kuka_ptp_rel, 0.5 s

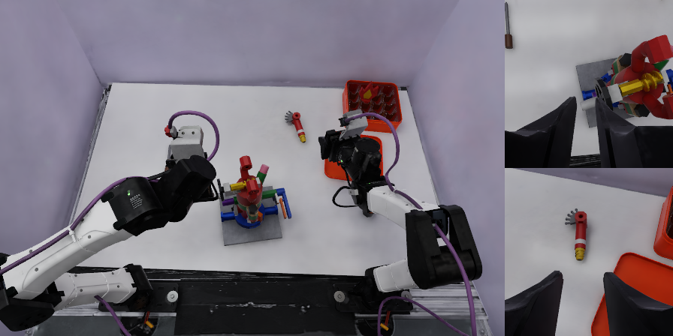R joints 10 83 34 37 -6 1, 413 -211 164, 94 28 -20, 28 -96 -3, 38. L joints -58 62 71 -53 -38 -42, 215 123 282, 82 -14 -55, -6 -99 15, 18. Camera -166 15 965, 51 0 -86, 0 -100 0

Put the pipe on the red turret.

R: PTP_REL {A1 1.83, A2 16.11, A3 3.28, A4 13.12, A5 2.41, A6 -0.45}
R: GRIP(39.1)
L: PTP_REL {A1 23.21, A2 -3.34, A3 0.08, A4 6.98, A5 26.06, A6 15.78}
L: GRIP(17.4)
